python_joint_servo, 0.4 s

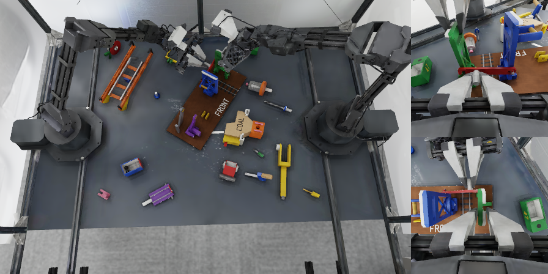R joints -33 5 22 -5 32 6, 238 -88 132, 28 40 -87, 84 -54 2, 15. L joints 48 44 0 94 -69 -37, 252 -16 63, -47 -85 -25, -84 51 -17, 11. Camera -319 -13 968, 30 1 -95, -2 -100 -1
right.servo_j([-0.573, 0.095, 0.389, -0.094, 0.551, 0.101])
right.gripper.move(0.015)
left.servo_j([0.845, 0.767, 0.004, 1.640, -1.203, -0.647])
left.gripper.move(0.011)

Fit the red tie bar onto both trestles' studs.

left.servo_j([0.847, 0.792, -0.031, 1.669, -1.218, -0.758])
left.gripper.move(0.000)
